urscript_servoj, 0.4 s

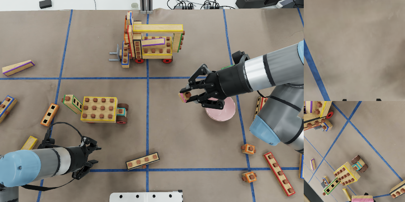R joints 43 -72 106 -31 131 134, 403 -129 270, 1 74 -67, -67 -50 -56, 31. L joints -12 -96 -115 -125 -89 -156, 255 181 61, 18 -32 -93, 93 -24 26, 47. Camera 186 -21 805, 35 -1 -94, -2 -100 0
servoj([0.7517, -1.2619, 1.8568, -0.5429, 2.2888, 2.3317]) # right
rq_move(166) # right
servoj([-0.2096, -1.6753, -1.9992, -2.1796, -1.5582, -2.7301]) # left
rq_move(119) # left

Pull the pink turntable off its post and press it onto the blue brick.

servoj([0.7738, -1.2551, 1.8290, -0.4840, 2.3175, 2.3277]) # right
rq_move(254) # right
servoj([-0.2642, -1.3664, -2.0557, -2.3084, -1.4419, -2.0288]) # left
rq_move(124) # left
